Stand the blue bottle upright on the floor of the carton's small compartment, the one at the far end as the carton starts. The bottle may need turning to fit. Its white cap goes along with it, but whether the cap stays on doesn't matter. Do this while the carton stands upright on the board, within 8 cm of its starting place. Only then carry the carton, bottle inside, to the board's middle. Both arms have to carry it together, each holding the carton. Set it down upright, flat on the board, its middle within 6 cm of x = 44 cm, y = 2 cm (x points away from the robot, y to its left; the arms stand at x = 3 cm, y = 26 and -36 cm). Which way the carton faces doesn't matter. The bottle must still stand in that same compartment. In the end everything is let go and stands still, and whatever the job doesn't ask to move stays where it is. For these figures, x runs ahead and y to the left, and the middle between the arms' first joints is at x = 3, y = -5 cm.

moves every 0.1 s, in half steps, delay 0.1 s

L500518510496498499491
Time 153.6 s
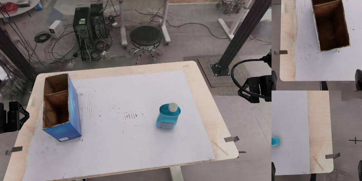C556 R588600319494588547600501510098 L410597297493588548599501512098

L499536520492494497491
L499578544483488495474
L498608562477482492478
L499628571471478491468
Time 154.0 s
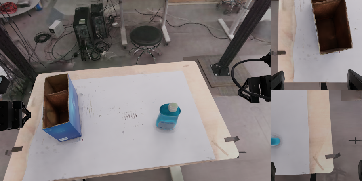C556 R588600319494588547600501510098 L410605301494590543599501514074

L495632570469474491478
L497602554477478494481
L498576538483480495491
L499536520492486499500
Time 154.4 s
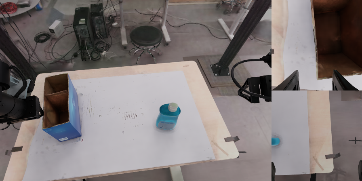C556 R588600319494588547600501510098 L409626312495596527597499522040

L500514510498490500500
L501502506
L503500507
L503500507
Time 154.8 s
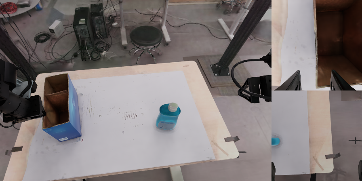C556 R588600319494588547600501510098 L409628313494597524596499526038

L503500507
L501500504
L501502504
L500502502
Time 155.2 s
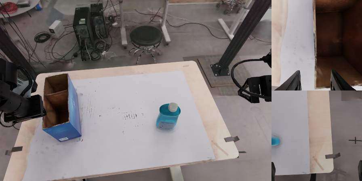C556 R588600319494588547600501510098 L409628314494597524596499527038

hold
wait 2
L500508502
L500518502
L500536502
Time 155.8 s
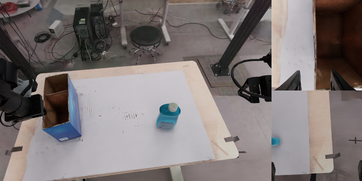C556 R588600319494588547600501510098 L409629315493596525596499528038

L500550500
L500556500498502500500
L500558500
L500546498
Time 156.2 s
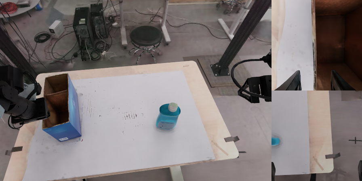C556 R588600319494588547600501510098 L409637316493596526596499528038

L500536498
L501520496
L501512496
L501506496
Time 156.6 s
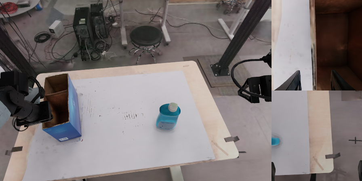C556 R588600319494588547600501510098 L409642316493596525596499528038

L501504496
L501504496
L501504496
hold
hold
